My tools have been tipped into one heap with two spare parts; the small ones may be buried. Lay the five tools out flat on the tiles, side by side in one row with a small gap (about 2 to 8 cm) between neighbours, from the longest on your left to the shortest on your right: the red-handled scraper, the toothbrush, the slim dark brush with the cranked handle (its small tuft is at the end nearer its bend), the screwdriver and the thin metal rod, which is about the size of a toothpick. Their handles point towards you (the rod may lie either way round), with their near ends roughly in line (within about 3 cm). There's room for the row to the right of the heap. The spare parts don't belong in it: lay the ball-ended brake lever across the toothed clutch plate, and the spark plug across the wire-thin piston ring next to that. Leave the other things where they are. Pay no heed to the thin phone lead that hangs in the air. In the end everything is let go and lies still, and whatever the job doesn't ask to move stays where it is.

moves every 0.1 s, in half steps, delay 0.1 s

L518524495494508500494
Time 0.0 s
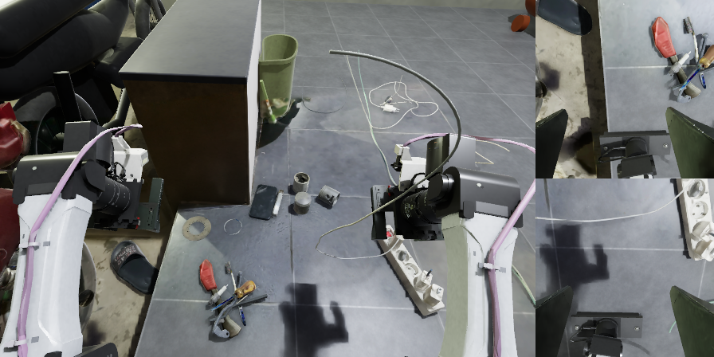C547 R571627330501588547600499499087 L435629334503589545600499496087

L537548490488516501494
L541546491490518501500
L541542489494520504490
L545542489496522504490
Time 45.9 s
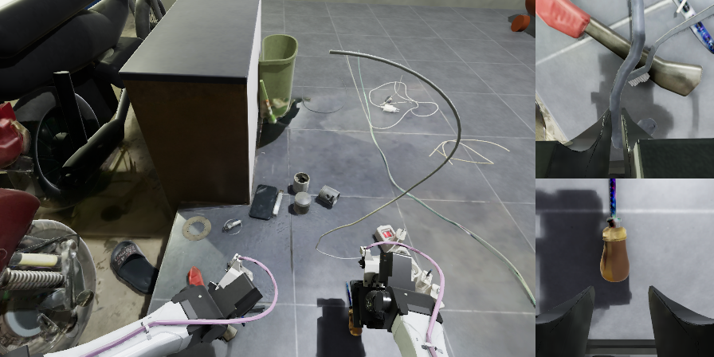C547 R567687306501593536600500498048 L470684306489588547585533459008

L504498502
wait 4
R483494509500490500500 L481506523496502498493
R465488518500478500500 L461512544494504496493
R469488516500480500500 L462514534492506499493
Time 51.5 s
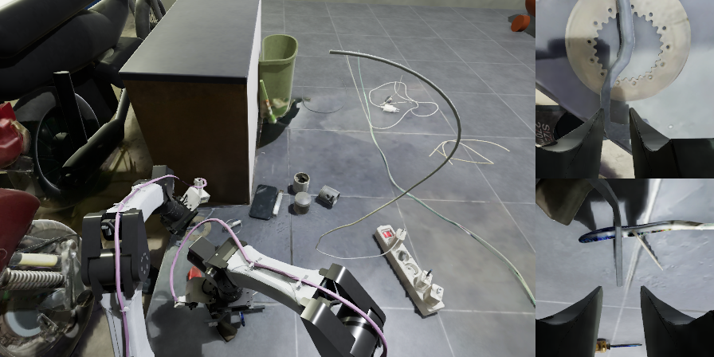C547 R492690315497600501486499599033 L436700374524594524571500429022

R498504494 L500502496
R498506494
R500506496
R500504498
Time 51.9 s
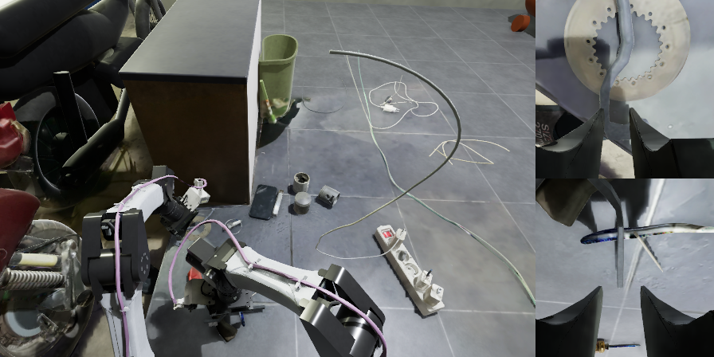C547 R492690315497600501485499599033 L436700374524594524571500429022

hold
hold
hold
hold
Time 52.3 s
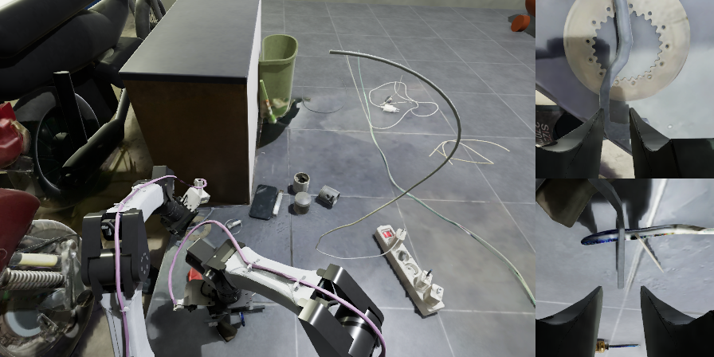C547 R492691315498600500485499599033 L436701374524594524571500429022

hold
hold
hold
hold
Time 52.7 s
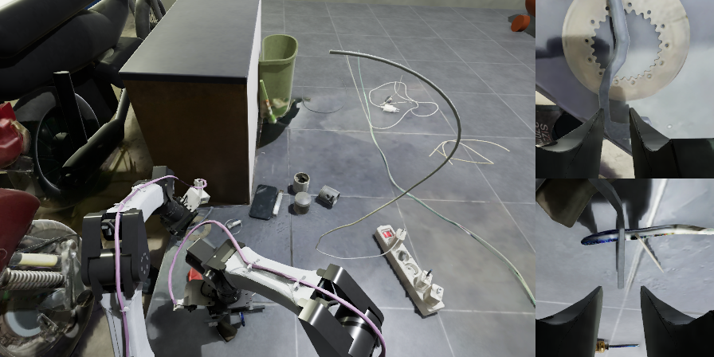C547 R492691315498600500485499599033 L436701374524594523571500429022

R504520496498502496500 L498474508504500500500
R508536493 L497454512506500500500
R513546491496502494500 L497438520510500501500
R517546487497502492500 L496424536518500501500
R519540487495502492500 L495416546522500503500
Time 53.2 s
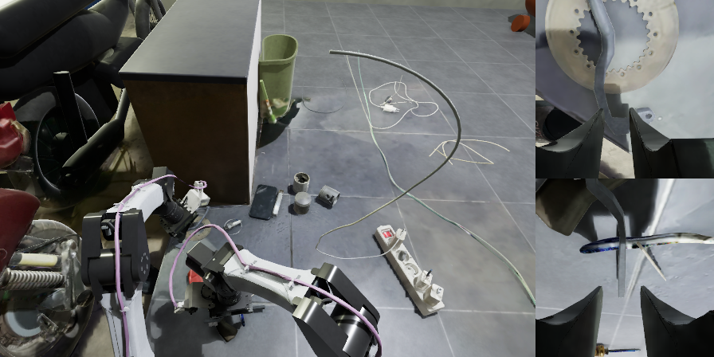C547 R492695314499600500484500599033 L436700371524595519571496429022

R517534489496502494500 L497418544522500503500
R510528493 L498426532518500501500
R506524496500502500500 L497434522512500501500
R504522498 L497438518510500501500
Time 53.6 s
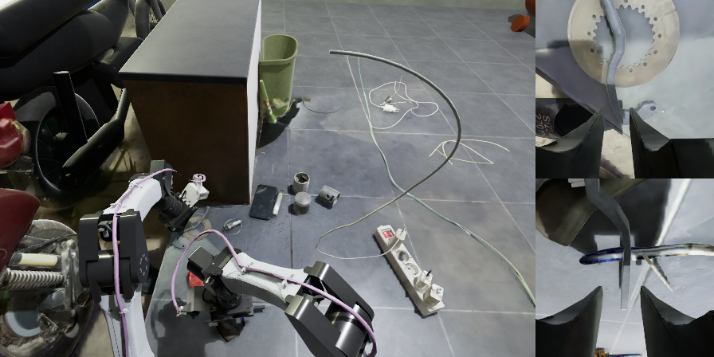C547 R492699314500600499484501599033 L436694372524595521571497429022

R504520498500504500500 L499440522512500501500
R504520500 L499442520512500501500
R506518498500504500500 L499444520512500501500
R508516497 L498446524514500501500
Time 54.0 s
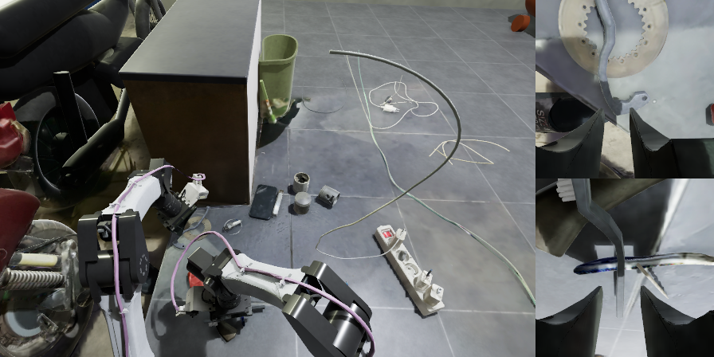C547 R491700315499600500484500599033 L437693371525595518571495430022

R510512495 L498448528516500501500
R510510495 L498450528518500501500
R510510495 L498450528518500501500
R510510495 L498452526516502501500
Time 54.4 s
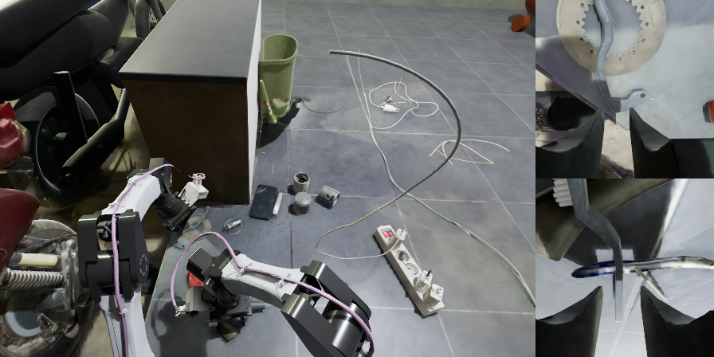C547 R491701315499600500484499599033 L437692371524595518571495430022

R510508495 L498460524512500501500
R506504498 L499476514508500501500
L500494504
L500500498
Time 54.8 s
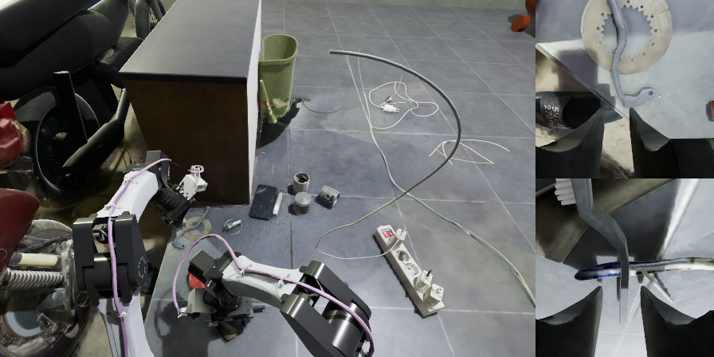C547 R492702314500600500485500599033 L436686374524594524571500429022

hold
L502504498
L502504498
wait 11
R498498500500498500467
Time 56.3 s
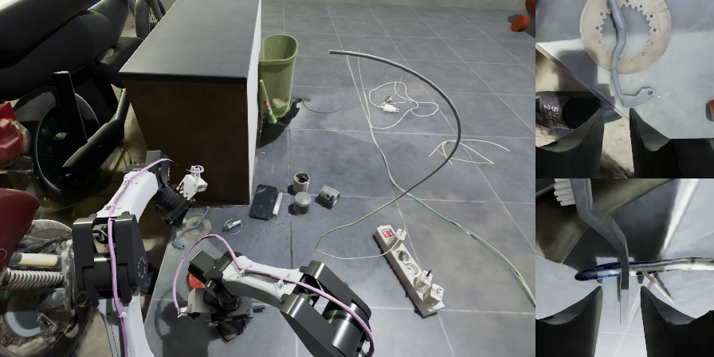C547 R492702314500600500486500599033 L436686374524594524571500429022

R498498500500498500467
R487462509504500506486
R477424517507500510495
R485418511506498506495
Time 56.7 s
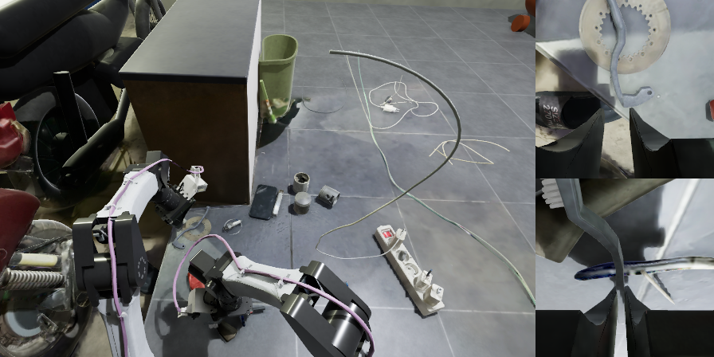C547 R493701314502600499486502599005 L436686374524594524571500429022

R492420505504498506495
R496446502
R492468505
R487474509504498506495
